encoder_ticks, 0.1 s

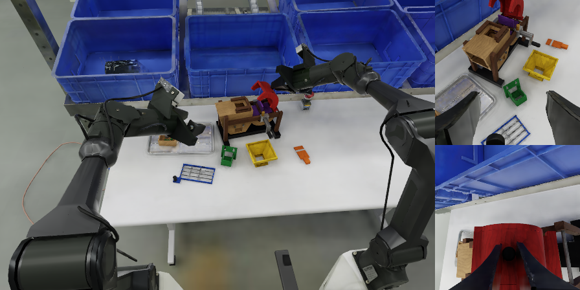R joints 3 111 -93 50 44 -14, 511 -134 200, 53 58 -62, 7 -76 -65, 12. L joints -3 75 -59 -56 53 77, 323 140 258, 49 -66 -57, -80 -60 0, 60. Camera -137 126 733, 62 -7 -78, -11 -99 0
2083,3310,990,2622,2553,1890,12,2016,2901,1380,1416,2648,2923,60

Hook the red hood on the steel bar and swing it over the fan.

2081,3288,1039,2667,2515,1822,0,2016,2901,1380,1416,2648,2923,60
